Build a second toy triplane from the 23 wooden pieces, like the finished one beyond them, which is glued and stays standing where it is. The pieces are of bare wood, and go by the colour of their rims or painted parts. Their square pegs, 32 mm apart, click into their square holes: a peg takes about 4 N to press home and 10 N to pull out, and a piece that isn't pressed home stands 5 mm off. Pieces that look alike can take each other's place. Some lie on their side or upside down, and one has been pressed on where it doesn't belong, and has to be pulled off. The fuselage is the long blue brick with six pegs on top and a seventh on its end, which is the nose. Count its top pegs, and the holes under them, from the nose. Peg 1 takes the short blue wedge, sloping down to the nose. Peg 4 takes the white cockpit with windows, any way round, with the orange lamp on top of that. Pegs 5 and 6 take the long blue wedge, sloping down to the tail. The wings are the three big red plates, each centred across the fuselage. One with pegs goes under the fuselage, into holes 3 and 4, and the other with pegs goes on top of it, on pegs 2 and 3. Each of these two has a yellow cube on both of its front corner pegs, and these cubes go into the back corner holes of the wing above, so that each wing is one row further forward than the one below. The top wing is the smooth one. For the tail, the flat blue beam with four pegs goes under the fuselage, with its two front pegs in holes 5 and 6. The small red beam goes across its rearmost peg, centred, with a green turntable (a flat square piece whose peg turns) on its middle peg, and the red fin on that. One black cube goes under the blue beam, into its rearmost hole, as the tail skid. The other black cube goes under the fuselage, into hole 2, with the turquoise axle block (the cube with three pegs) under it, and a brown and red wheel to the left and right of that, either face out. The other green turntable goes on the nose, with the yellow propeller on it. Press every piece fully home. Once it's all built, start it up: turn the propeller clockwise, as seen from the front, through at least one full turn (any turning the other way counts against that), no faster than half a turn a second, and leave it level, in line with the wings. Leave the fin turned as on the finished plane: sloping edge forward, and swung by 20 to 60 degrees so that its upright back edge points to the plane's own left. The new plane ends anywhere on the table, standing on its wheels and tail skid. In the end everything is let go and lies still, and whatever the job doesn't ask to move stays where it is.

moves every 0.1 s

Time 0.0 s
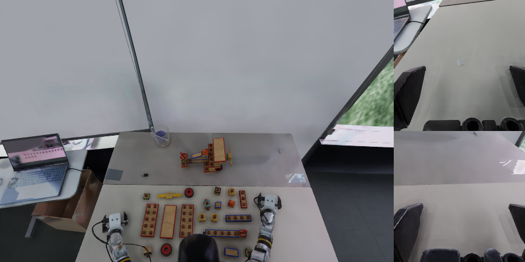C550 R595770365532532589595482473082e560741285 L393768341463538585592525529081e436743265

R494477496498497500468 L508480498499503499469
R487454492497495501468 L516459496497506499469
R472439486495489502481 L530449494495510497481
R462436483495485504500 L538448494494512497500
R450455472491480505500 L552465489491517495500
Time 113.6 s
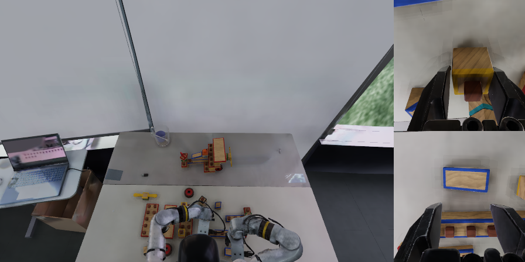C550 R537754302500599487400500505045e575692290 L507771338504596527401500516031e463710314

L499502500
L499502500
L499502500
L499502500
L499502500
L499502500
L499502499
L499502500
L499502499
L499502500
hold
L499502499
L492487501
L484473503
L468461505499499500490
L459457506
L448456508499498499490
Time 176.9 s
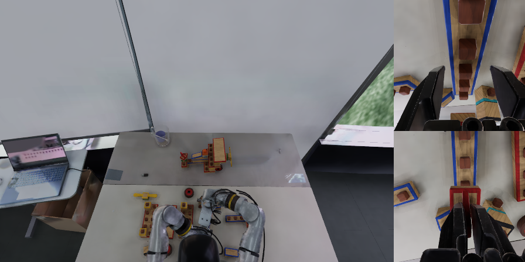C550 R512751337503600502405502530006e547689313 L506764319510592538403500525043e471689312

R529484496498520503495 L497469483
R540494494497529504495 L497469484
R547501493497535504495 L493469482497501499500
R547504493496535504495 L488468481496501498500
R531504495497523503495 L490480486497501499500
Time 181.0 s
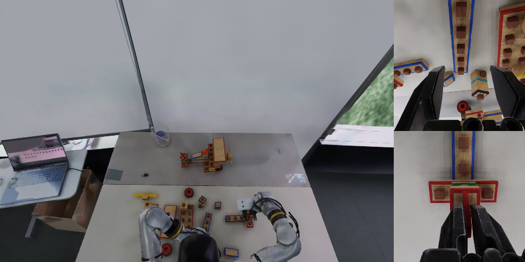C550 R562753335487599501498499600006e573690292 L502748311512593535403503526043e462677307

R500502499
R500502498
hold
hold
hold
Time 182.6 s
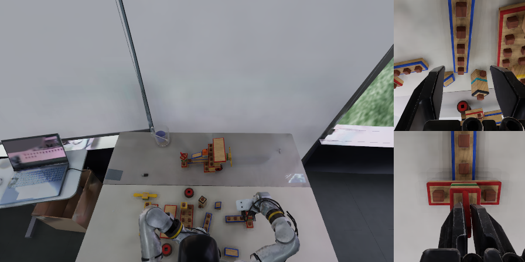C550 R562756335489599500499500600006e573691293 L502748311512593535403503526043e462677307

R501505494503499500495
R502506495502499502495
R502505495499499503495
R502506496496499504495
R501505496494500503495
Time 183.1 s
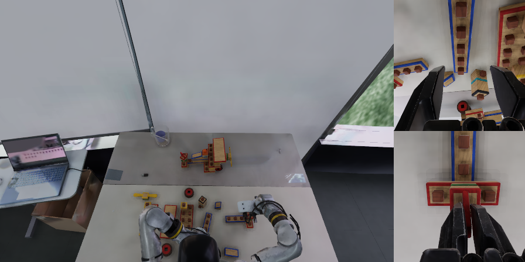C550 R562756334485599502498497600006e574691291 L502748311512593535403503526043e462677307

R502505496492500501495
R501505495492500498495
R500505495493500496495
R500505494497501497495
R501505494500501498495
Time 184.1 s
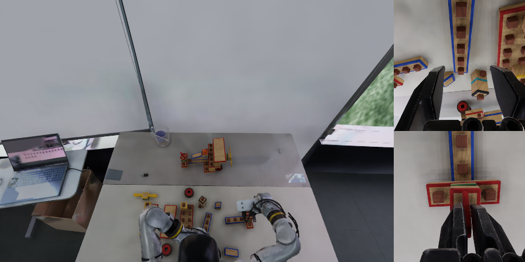C550 R561756334486599499498500600006e573691292 L502748311512593535403503526043e462677307

R501498502
R501498502
R500498503
R500498502
R500498502
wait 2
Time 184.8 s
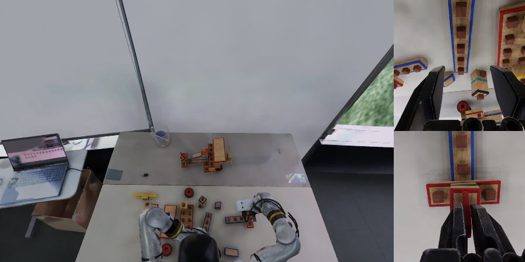C550 R561755334487599500498500600006e573690292 L502748311512593535403503526043e462677307

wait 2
R499501500500506500495
R499503499499513500495
R498503498499518501495
R498502498499520502495
R498502498500520502495
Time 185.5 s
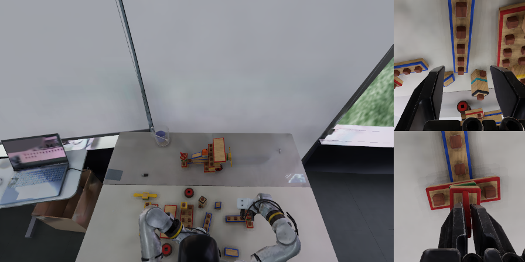C550 R562756334488599502515500599006e573690292 L502748311512593535403503526043e462677307

R497502498500520501495
R497501498500520501495
R498501498499520501495
R498501498499520501495
R498500499500520501495
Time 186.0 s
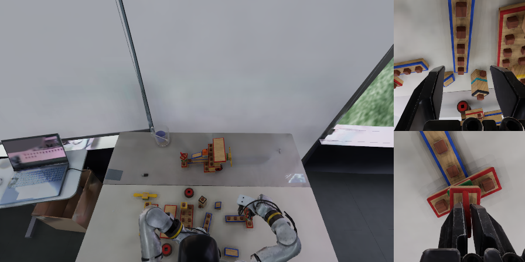C550 R561756334489599506546500589006e573689292 L502748311512593535403503526043e462677307

R498500499500513501495
R498501499499506501495
hold
hold
hold
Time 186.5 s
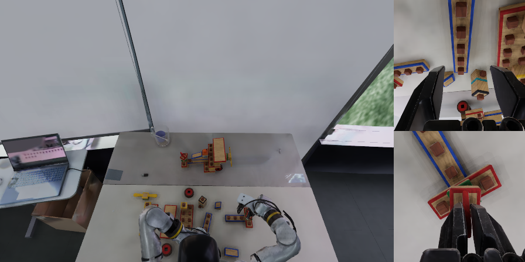C550 R561756334489599507553500585006e573689292 L502748311512593535403503526043e462677307

hold
hold
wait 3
Le499501500
L502500499498500499500e496503501
L504499498496501497500e492505502
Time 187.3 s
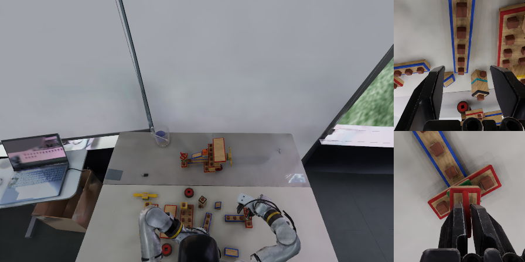C550 R561756334489599507553500585006e573689292 L502748311512593535403503526043e462678307

L505497498495503496500e486508503
L506495499494504495500e482511503
L506494501494505494500e480514503
L504492505495505494500e477515502
L501491508496506494500e476517501
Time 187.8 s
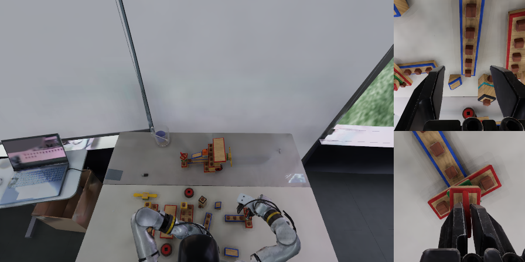C550 R561756334489599507553500585006e573689292 L504746312521595524405514528043e452683308

L497491511498506495500e474518499
L491491515499505496500e474518496
L484492519501504497500e473518493
L478493521502503499500e473517491
L471496521503502501500e474516489
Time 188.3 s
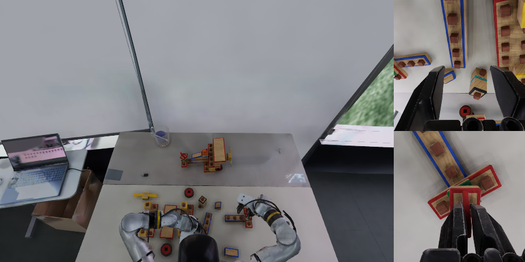C550 R561756334489599507553500585006e573689292 L496744319526594521407519531043e440692304

L466498520503502503500e476514487
L461500519504501505500e478513485
L459500517504501507500e480511485
L458501514503500508500e482509484
L459501511503500508500e485507485
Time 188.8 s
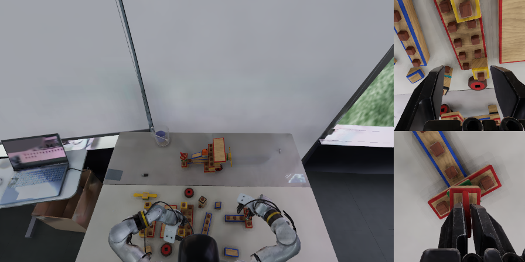C550 R561756334489599507553500585006e573689292 L478745325517596524405509530043e431697298

L461501508502499507500e487505485
L467501505502500507500e490503488
L475500503502500505500e493502491
L485499502501500504500e496501495
L493499502e498501498
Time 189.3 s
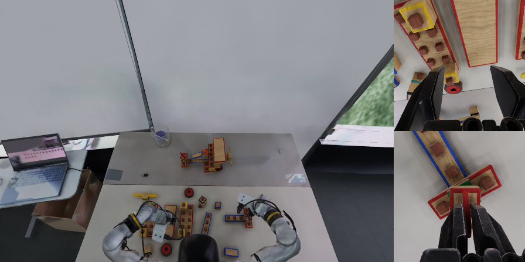C550 R561756334489599507553500585006e573689292 L465746326508597525404500528043e427698293

L499499501
hold
hold
hold
hold
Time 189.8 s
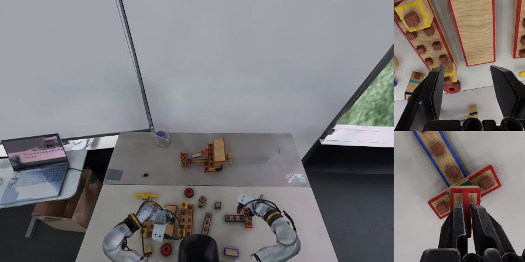C550 R561756334489599507553500585006e573689292 L465746327507596526404500528043e427699293

hold
hold
R500500500500500500516
R500500500500501500516
R500499500500501500511
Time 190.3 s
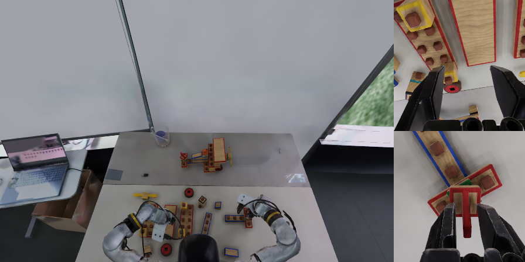C550 R561756334489599506553500585019e573689292 L465746326508596525404500529043e427699293

hold
hold
hold
hold
R500484500501499500530
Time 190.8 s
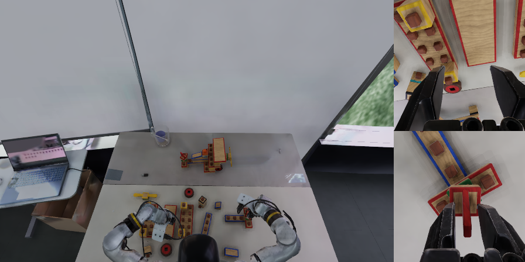C550 R561755334489599507554500584026e573689292 L465746326508596525404500529043e427699293

R501471499500499501530
R498450498500495499517
R496438497499492498500
R484447495500481495500
R476464493500472493500
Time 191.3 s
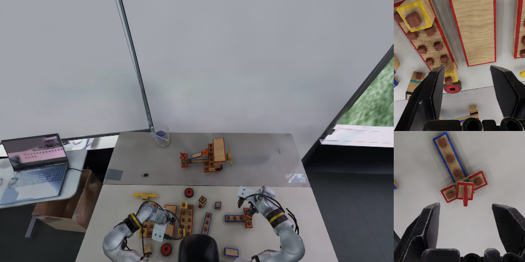C550 R557733333488599507541499591048e572683288 L465746326508596525404500529043e427699293

R468483492500465492500
R465492494502462492500
R465499494503462493500
R464499495503462493500
R463499496503462493500
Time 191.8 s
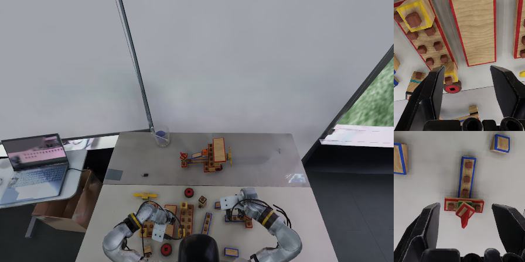C550 R541730330495600504487495599048e569680290 L465746326508596525404500529043e427699293

R464499497504463494500
R464503496504463494500
R464506496504463494500
R464517497504463494500
R464526497503463494500
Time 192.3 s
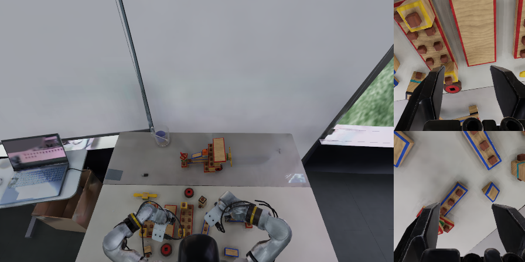C550 R525734326501600507435495576048e561678298 L465746326508596525404500529043e427699293

R464543497503464494500
R465554498504464495500
R467562498504465495500
R469563499505466495500
R480540501504478497500
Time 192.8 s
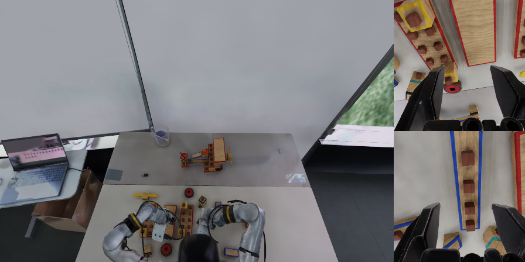C550 R508759322503599510405500531048e546686312 L465746326508596525404500529043e427699293

R494516505504491499500
R502502505
R503502502
R503502501
R502502501
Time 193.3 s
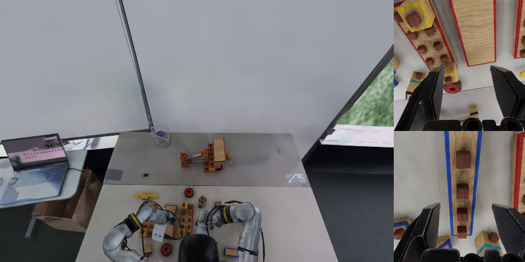C550 R508761324503599513404499527048e544689313 L465746326508596525404500529043e427699293

R501501500
hold
hold
R501509501
R502516502
R502517504
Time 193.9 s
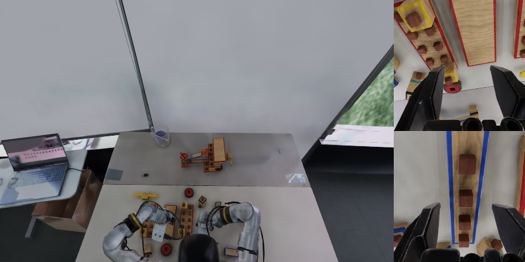C550 R508764323503599512404499526048e544691314 L465746326508596525404500529043e427699293

R502513505
R501511504
R500510503
R500508502
R500507502
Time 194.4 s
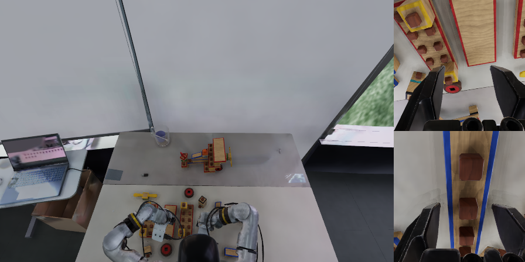C550 R508769325503599513404499526048e543694315 L465746326508596525404500529043e427699293

R500508502
R500508501
R500505501
R500502501
R500500501500501499460
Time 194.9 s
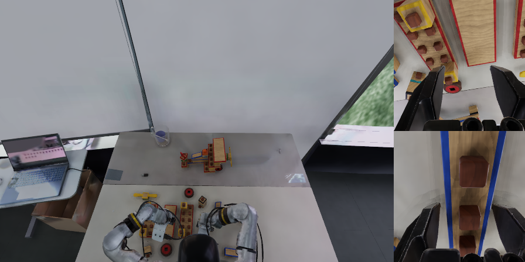C550 R508772325503599513404499526042e542696315 L465746326508596525404500529043e427699293

R500500501500501499460
R500500500500501499465
R500500500500501500470
R500500500500500500470
R500500500500500500470
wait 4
R506489502500508500490
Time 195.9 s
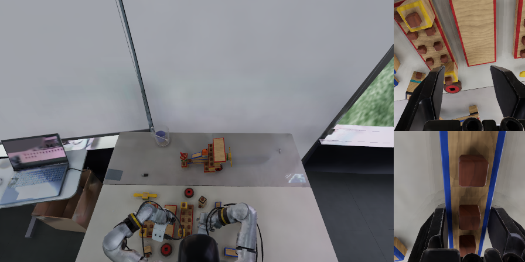C550 R509771325503599513404500528031e542695315 L465746326508596525404500529043e427699293

R511478503500516500490
R516474504499526501490
R517478504499531502490
R520482506500535501490
R520483507500535501490
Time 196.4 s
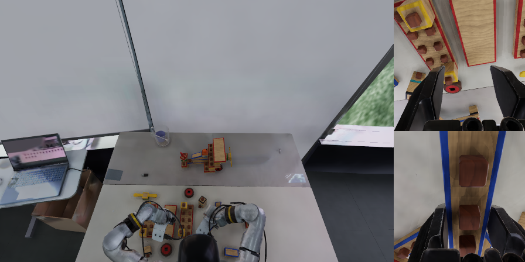C550 R517763328509599510424500566031e549691313 L465746326508596525404500529043e427699293

R520486508500536501490
R520488508500536501490
R520491509501536501490
R521495509501536501490
R521498509501536501490
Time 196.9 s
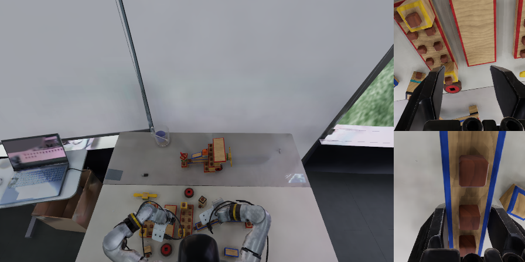C550 R527760332513599505465500594031e553691311 L465746326508596525404500529043e427699293

R521499510501537501490
R515507508501527501490
R509515507501518501490
R502512505502508501490
R499504505502503502490
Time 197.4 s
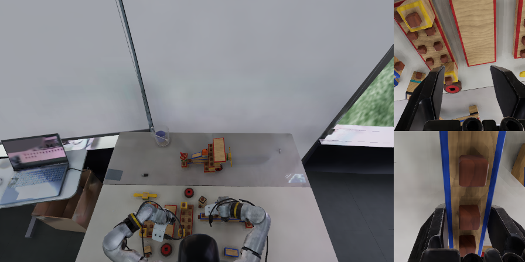C550 R533765334515599499502500600031e554696312 L465746326508596525404500529043e427699293

R498498505
R497498503
R497498503
R498498503
R498498502
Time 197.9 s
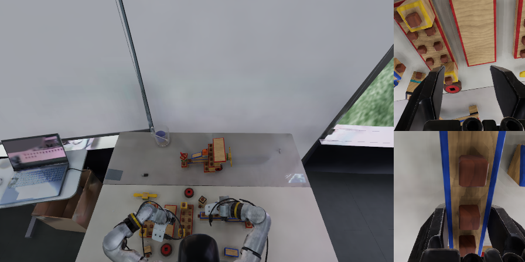C550 R533765335514599500502499600031e554696312 L465746326508596525404500529043e427699293

R498499502
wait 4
R500499500
R500499499
hold
R500500500
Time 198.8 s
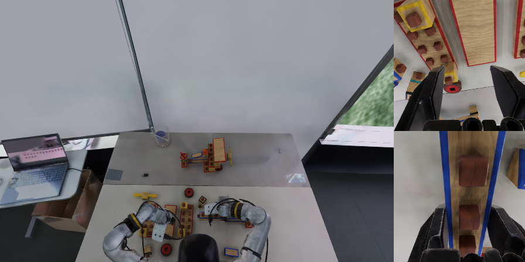C550 R533764335513599500502499600031e554696312 L465746326508596525404500529043e427699293

R500501500
R500502500
R500502500
R500502499
R501502498499501499490
R501503498
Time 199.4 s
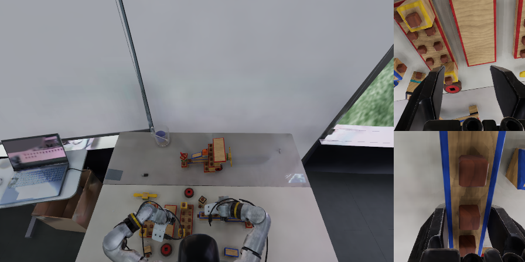C550 R532765335513599501502499600031e554696312 L465746326508596525404500529043e427699293

R501502498
R501501498
R500501499
hold
hold
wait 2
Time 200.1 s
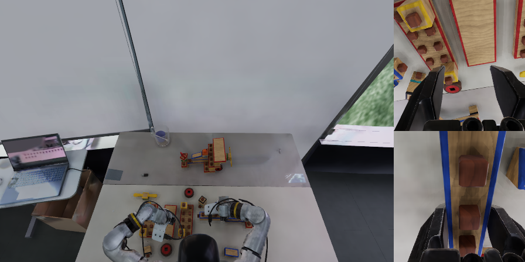C550 R533765335514599501502499600031e554696312 L465746326508596525404500529043e427699293

R500505497498500500490
R501509495
R501512494497499500490
R502511495
R502511494
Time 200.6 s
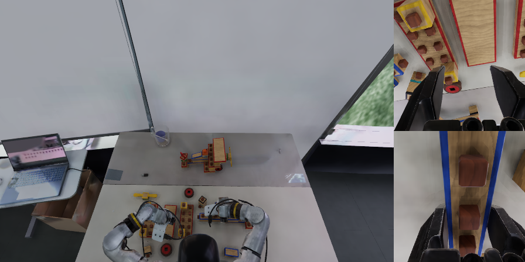C550 R533767334513599499503500600031e554698312 L465746326508596525404500529043e427699293

R502509494
R502507495
R502507495
R502507494497499499490
R502501499499500499490
R501496504502500499490
R501496503
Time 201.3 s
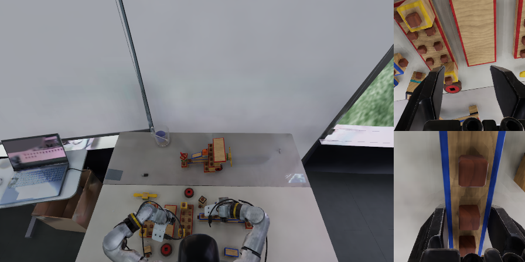C550 R532768334513599499503501600031e554698312 L465746326508596525404500529043e427699293

R501497503
R501497503
R501497503
R501497503
R501497503
R501498502
R501499501
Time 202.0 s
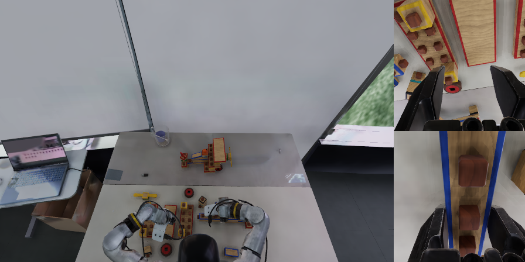C550 R532767334514599500502500600031e554698312 L465746326508596525404500529043e427699293

hold
hold
hold
R512490499 L519515503497493500537
R524480496 L538530506493486500537
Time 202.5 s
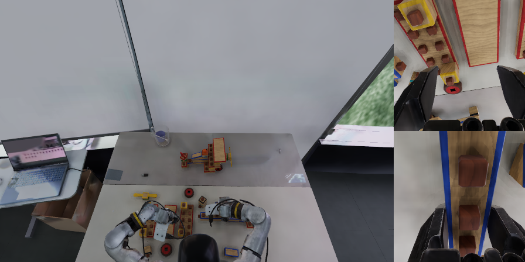C550 R535765335514599501504498600031e556696310 L470749327507597524403501526066e429700296

R540479494 L550540508490480501523
R548485490499497500490 L547541511490476502505
R553489490499496500490 L527526509494482502500
R554490491499495500490 L506511507498490502500e512498507
R533495494498495500490 L495501505501496502500e501491501
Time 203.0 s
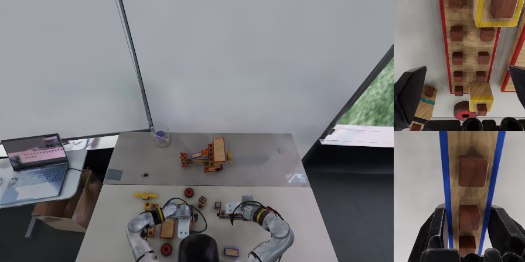C550 R558757333513599502505498600031e569690298 L484761330502599514400501505079e442709308

R514499498498496499490 L498500502
R501501500499497499490
L501498501
L501498501
hold
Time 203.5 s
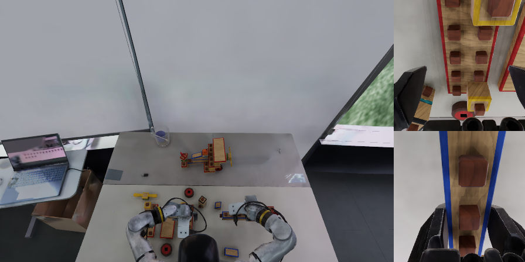C550 R560757332513599501502498600031e570689296 L484761330502599514400501504079e442708308

hold
hold
hold
L500508502
L500515503499499501500
L498518504
